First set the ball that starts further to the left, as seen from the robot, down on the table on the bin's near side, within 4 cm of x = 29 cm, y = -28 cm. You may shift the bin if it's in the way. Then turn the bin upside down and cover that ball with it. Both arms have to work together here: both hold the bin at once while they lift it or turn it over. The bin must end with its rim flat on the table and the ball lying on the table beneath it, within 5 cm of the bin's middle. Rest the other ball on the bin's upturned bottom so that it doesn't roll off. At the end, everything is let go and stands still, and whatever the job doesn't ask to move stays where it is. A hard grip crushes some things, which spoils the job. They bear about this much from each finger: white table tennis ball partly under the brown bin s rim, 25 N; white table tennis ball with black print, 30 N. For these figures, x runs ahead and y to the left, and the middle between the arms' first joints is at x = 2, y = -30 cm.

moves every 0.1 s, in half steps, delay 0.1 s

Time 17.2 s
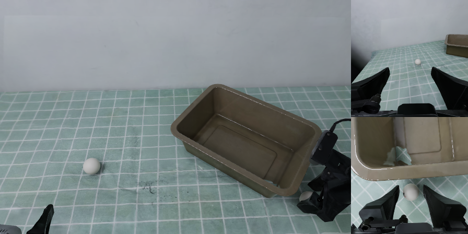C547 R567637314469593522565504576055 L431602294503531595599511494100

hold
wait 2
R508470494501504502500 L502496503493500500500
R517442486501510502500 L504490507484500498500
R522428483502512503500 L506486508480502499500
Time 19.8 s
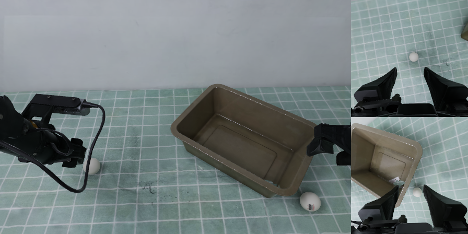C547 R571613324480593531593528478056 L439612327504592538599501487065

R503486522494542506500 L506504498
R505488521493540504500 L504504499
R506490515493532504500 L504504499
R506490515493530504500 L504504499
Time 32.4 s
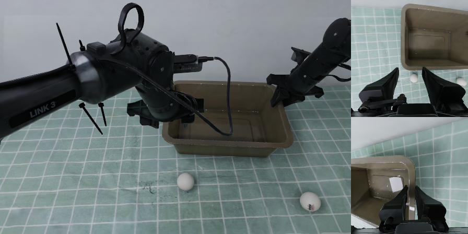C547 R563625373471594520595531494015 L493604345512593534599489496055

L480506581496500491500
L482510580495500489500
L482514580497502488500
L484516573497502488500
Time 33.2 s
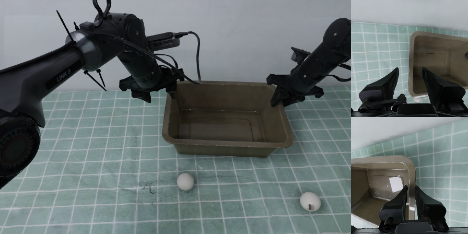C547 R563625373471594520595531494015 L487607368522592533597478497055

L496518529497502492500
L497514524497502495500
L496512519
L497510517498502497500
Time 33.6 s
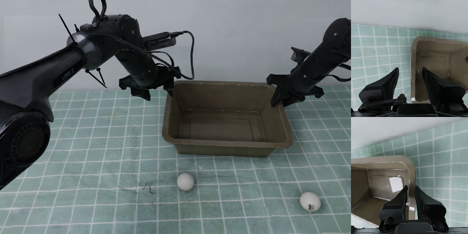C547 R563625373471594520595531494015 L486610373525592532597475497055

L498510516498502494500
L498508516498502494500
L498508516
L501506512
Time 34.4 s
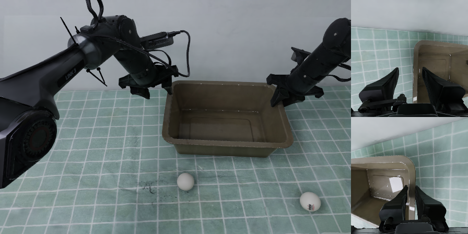C547 R563625373471594520595531494015 L485612376527591532596473496055

hold
hold
hold
hold
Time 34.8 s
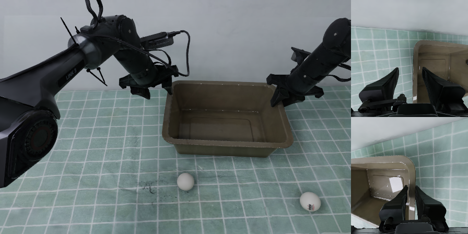C547 R563625373471594520595531494015 L485612376528591531596472496055

hold
R499502498500500500523 L512520507494500499500
R499502498500500500523 L521536513492502498500
R502492506504500499513 L526546514488502501500
R511462527514504500500 L522538507490500500500
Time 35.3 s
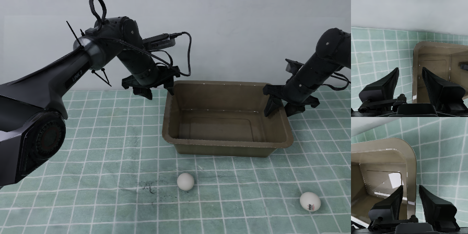C547 R562631368470595510595531494036 L486615379528592529596472496055

R511460534517506500500 L519532504493500500500
R508466533514506500500 L517524503
R506478530512504499500 L517522503
R505486525509506499500 L516520502
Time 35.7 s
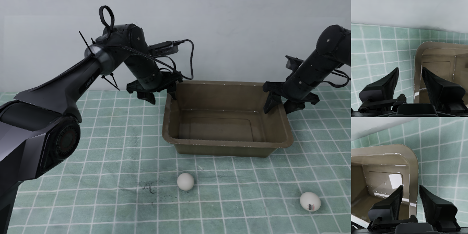C547 R561629370470594514595531495037 L488621380528593525596472497055

R506494520507506500500 L513516501
R505502521504506499500 L512512504
R505506525504504499500 L512508504
R505508525504506499500 L513506505
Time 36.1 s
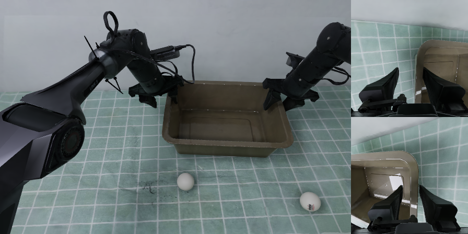C547 R561628372470594515595531494037 L488624380527593524596473497055

R506504520504504499500 L512504504
R506500515504504499463 L512500504502498499460
R506496515504504499463 L511498502502498499460
R506496513504504499479 L508498502500498500460
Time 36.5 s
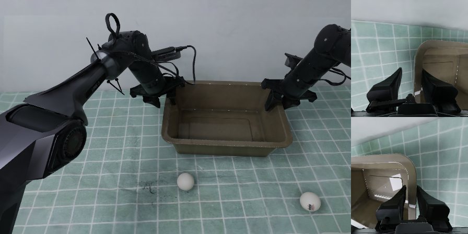C547 R561629374470594516595532494016 L490625381528593524596472496031

R511498512503504498489 L500502500500498500479
R512500511503504498490 L496504501498498501488
R511500509503504498490 L496504501498498501488
R511500509 L496504501498496501488
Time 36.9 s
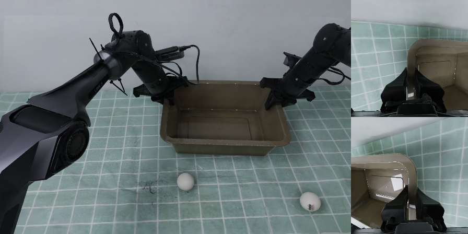C547 R560629374469594516594532494011 L491624380529593524596472495013

R510500508 L496504501
R508500509 L497504499
R508500509
R507500507
R507498507
R508498504
R506500506
R506500506
R505498504
R505498504
R505498504
R504498502
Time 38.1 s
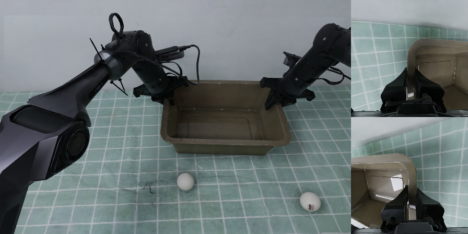C547 R560629375469594516595532494011 L491624380528593524596472496013

R504498502
R504500502
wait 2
R497464507518502498490 L493466507517500500490
R495428513533502495490 L488430515532500500490
R485410513546502493490 L481410518544500501490
R475400512550502492490 L469398519553500503490
R462404504552502494490 L457402508557498505490
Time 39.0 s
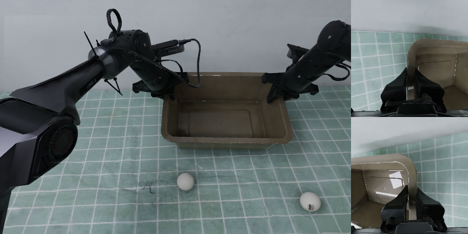C547 R560622376474591532596528498012 L491617381529588538596472493013

R456412496552502494490 L450410500557498505490
R452424489551500497490 L447418493555498503490
R449430486550500500490 L444422489556498501490
R448438484552498501490 L445430487556500501490
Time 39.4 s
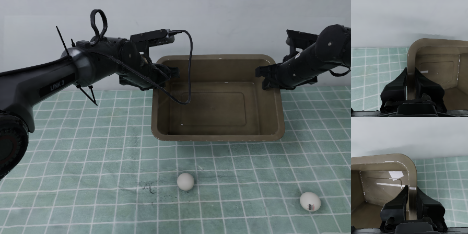C547 R554610377478580557597523505013 L485606379526574562596476488013

R447442483551496504490 L443434488556500501490
R450450483552494506490 L446440488558502500490
R453454484552492506490 L447444490558504500490
R460462484551492507490 L454450493558506497490
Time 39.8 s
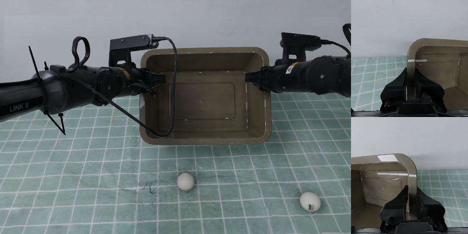C547 R546603375476558578597519515012 L476600375527552581596479482013

R465468485551490507490 L459454494560508496490
R471478486551490507490 L463462496561510497490
R477488487551490507490 L467464498562510499490
R482496488548492506490 L471470500562510502490
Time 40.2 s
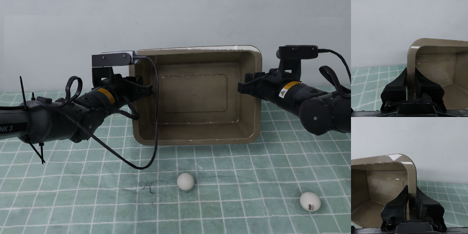C547 R541600374470535589595517526011 L472598373533530590594479473012

R483502485547494505490 L470478501562506502490
R490510490530498501490 L475484502547502505490
R498514494516502502490 L482484502533498506490
R504516499503506501490 L486486505522496507490
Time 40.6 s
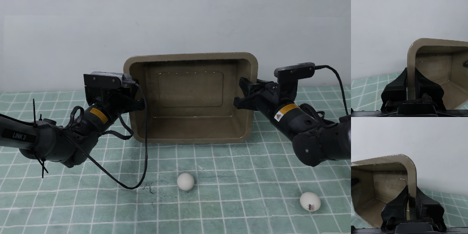C547 R537601372463512592593513536011 L469601372538509592592483463012

R507518500500506500490 L486486505517496508490
R507520500497508499490 L488488503516496506490
R509520499497508499490 L488488503516494506490
R509520499497508499490 L488490503516494506490
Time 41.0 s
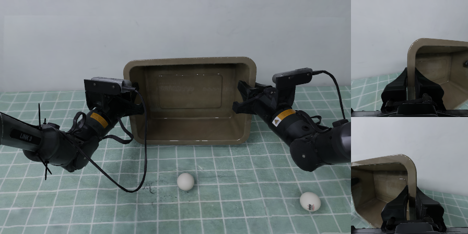C547 R537604372462511592592512537010 L469603372539507592591484463012

R509516499497508499490 L489484505514494507490
R509510499497508499490 L489480505514494507490
R509510499496508501490 L489480505512494507490
R509510499494508499490 L489480505512494507490
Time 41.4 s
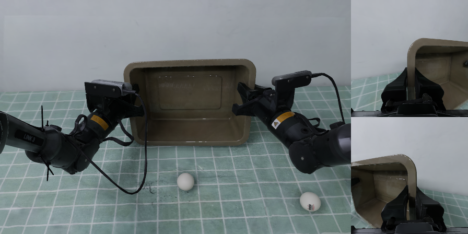C547 R537604372462510592592512537010 L469604372539506592591484462012

R509510499494508499490 L489482505512494507490
R509510499494508499490 L489482505512494507490
R509510499494508499490 L489482505512496507490
R508508502496506498490 L491482504511496505490
R508506502496504498490 L492484503508496504490
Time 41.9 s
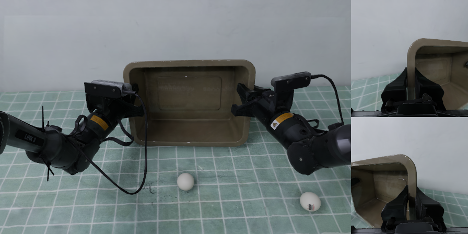C547 R537605372463510592592513536010 L469603372538505592592486463012

R509506503 L494486502508498504490
R509506503 L495488503505498504490
R508506502 L494490502505498504490
R508506502 L494492502
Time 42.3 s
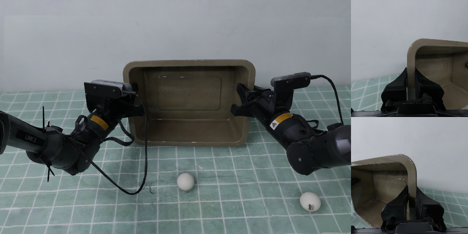C547 R537605372463510593593513535010 L469603372538504593592487463012

R508506502 L495492503
R507504503 L495494503
R506504501 L494496502
R506502501 L496496501
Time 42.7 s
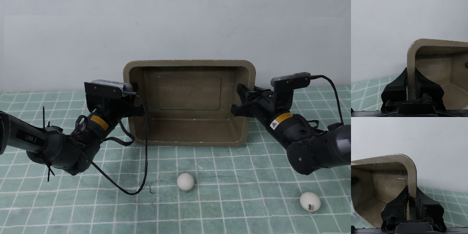C547 R537605372464511592593514535010 L469602372537503593592488463012

R506500501 L497496502
R506500501 L497498502
R506500501 L497498502
R504500502 L497498502
R504500502 L497498502
R504500502
R504500502
R504500502
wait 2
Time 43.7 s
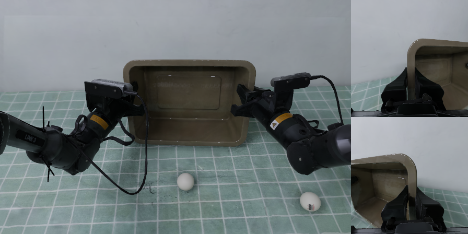C547 R537605372464512592593514535010 L469602372537502593592490463012

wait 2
R503500501502502499530 L497502499
R503500501502502499530 L497502499
R499500498501500502521 L497504499
R483500492501496504500 L500506500
R480500492501494504500 L502506499
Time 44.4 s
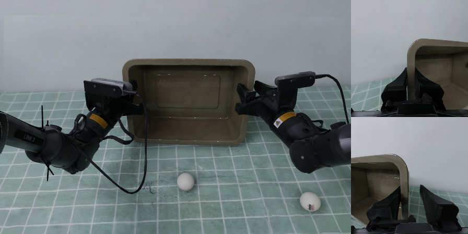C547 R540605373467512594594511531039 L468601372537502593592490463012

R481500493499494503500 L502504499
R481500493 L502504499
R484502494486496497500 L503504498
R487504495472498490500 L508502497
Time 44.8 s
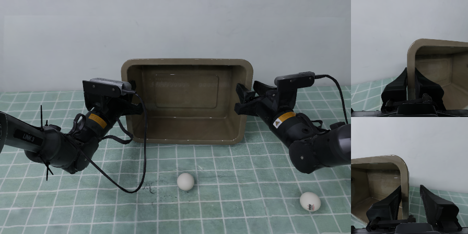C547 R540605373467512594594512532040 L467602372536502593593490464012

R491506497459498486500 L509502496
R492504496456500484500 L512498497
R492506496454500483500 L512498497
R494506494453498481500 L514498495
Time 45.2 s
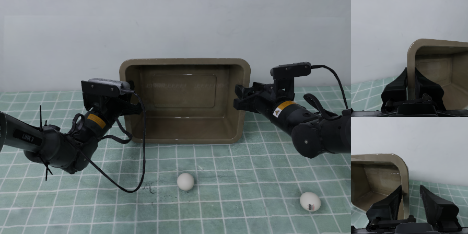C547 R539606372469533589595513529040 L466602373535503594593490466012

R494506494453496481500 L514500495
R494506492454494483500 L512498497
R495504489453492484500 L512498497
R495504489454490485500 L512496497
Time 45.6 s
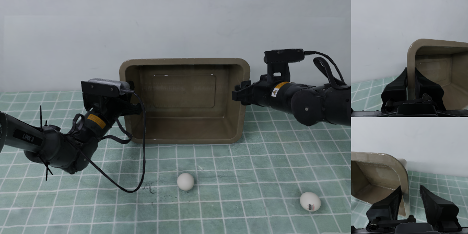C547 R539608372473557578596512525040 L466602373535503594593489466012

R495504489452488486500 L511498495
R495508489452488486500 L509498496
R494514487451486485500 L506498498
R494514485451484485500 L504500499
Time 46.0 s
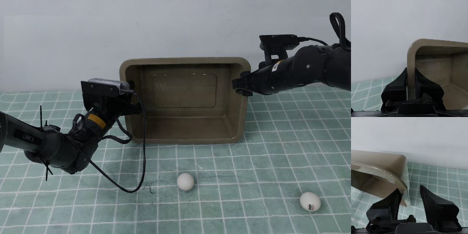C547 R540607372473575560596514525040 L467602373535502594593488465012

R496514483455484487500
R496512483459486489500
R496510483469488490500
R495508486477490491500
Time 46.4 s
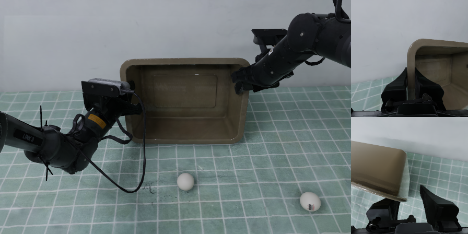C547 R540609371474588540595516526040 L467602372536502593593489465012

R497506488487492495460
R498504489492494496460
R501502494497496495476
R504496499499498496488 L489502502
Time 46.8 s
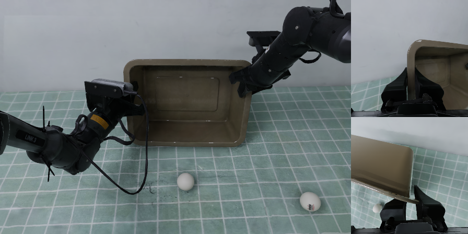C547 R538610369474591533594517528013 L469602372537502593592489463012

R504496499499498496488 L489502502
R503496498499498496488 L491502501
R503498498 L492502503
L492502503
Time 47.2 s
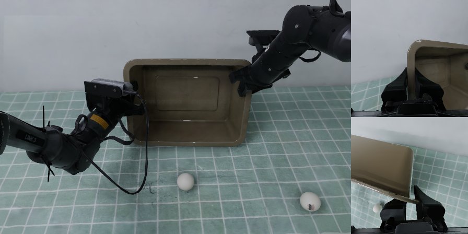C547 R538610370474591532594517528013 L469601372537502593592489463012

L492502503
L494502502
L494502502
L494502502
L494502502
L494502502
L496502501
L496502501
L496502501
L496502501
L496502501
L496502501
L496502501
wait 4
L498502501500500500529
L498502501500500500529
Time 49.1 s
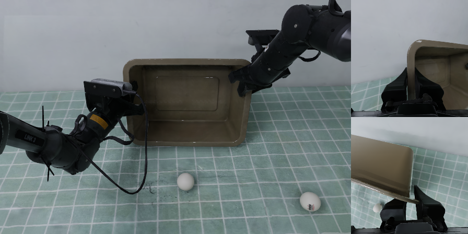C547 R538610369475591532595516528012 L468602372537502593592489463015

L502500499499500498520
R497498502 L514498495
R497498502 L515498494
R497498502 L515498494
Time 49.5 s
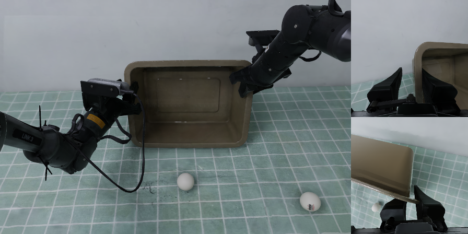C547 R539610369476592532595515529012 L466602373535503594593490466039

R497498502 L514498495
R496498501 L512500497487500506500
R494498502 L509502496473498514500
R494498502 L508506497462494519500
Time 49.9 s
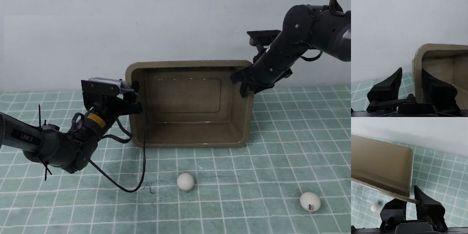C547 R540610369476592532595514529012 L466602372534506594594489466039

R494498502 L509510499459494521500
R494498502 L509512499458494524500
R494498502 L508514497456494525500
R494498502 L507516496455496523500
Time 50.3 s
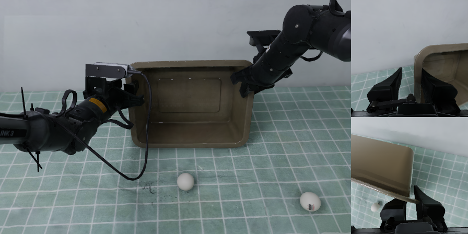C547 R540610369476592532595514529012 L466601373528530591596491474039

R494498502 L507516493455498523500
R496498501 L509516492454504521500
R496498501 L508514490453506520500
R496498501 L508514490451510516500
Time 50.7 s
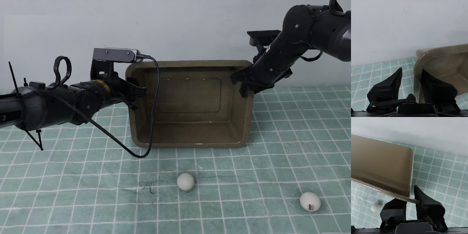C547 R540610369476592532595514529012 L466602374521553582598495478039

R496498501 L509514489451514514500
R497498502 L507520488450516512500
L504528488447516511500
L503530486449518510500
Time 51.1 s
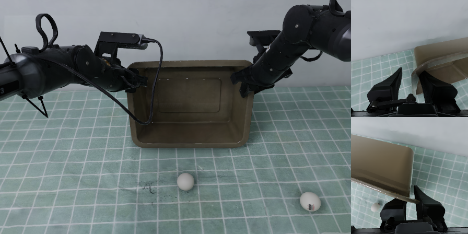C547 R540610369476592532595514529012 L468601374522572565597494475039

L502528484449520510500
L500526486453520510500
L500524486458518509500
L500522486468514507500
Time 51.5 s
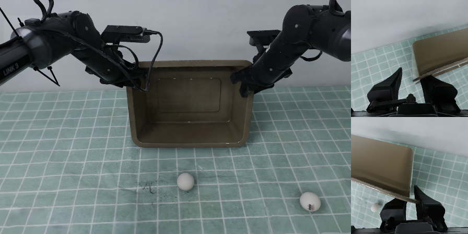C547 R540610369476592532595514529012 L468602374524587544594489469039

L501520487477512506500
L500518490485508506461
L500516493491506504461
L498514494493504504477
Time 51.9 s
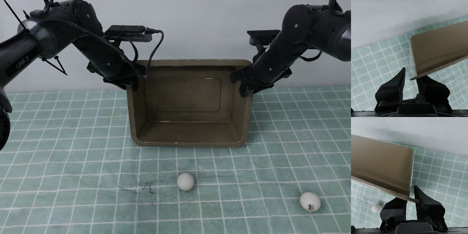C547 R539609370476591532595515528012 L469603373525591533592488464013

R503504498 L493514497494500502487
R503504498 L493514497494500502488
R503504498 L495514496495500503488
R503504498 L495514496
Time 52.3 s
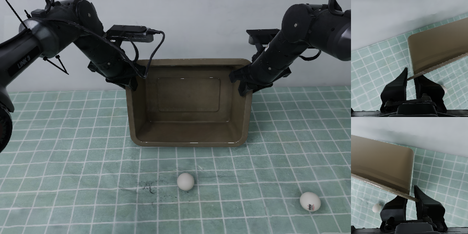C547 R539609370476591532595515528012 L469603373525591533592487464013

R503504498 L495512496
R503504498 L495512496
R503502498 L495512496
R503504498 L495512496
R503504498 L496510498
R502502499 L496510498
R501502497 L498508497
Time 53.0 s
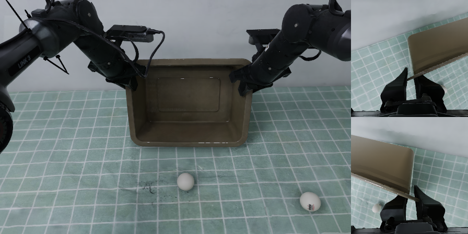C547 R539609370475591533595515528012 L469603373525591532592487464013

L497508499
L497508499
L497508499
L497508499
L497506499
L499506498
L499506498
L497506499
L499506498
L499506498
L499504498
L499506498
L499506498
L499504498
R500488490514498500490 L500490486514498500490
R501474480532496500490 L499476474532496500490
R500466468543492500490 L499468455543494500490
R498456465552490501490 L497464449549494498490
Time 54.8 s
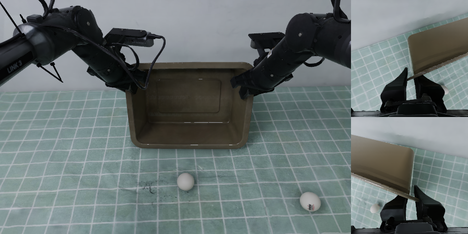C547 R539609367475589539594513530012 L469603369524589540593491464013

R496456462557488502490 L495464446553496496490
R495458460558488504490 L493466444556496493490
R496466455559490506490 L492474442556498493490
R496474452558494507490 L492480442557500495490
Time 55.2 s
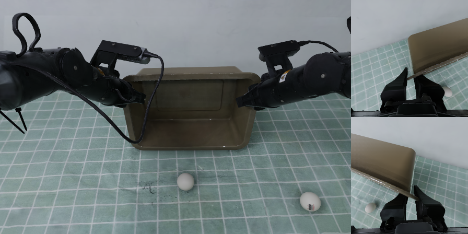C547 R539606358471574560592505539012 L469599358524575562593499464013

R499484448557502505490 L493490444555502496490
R499492448555506503490 L492498445554500497490
R500502447553512500490 L489508447550500500490
R499506452547514502490 L486516451542498501490
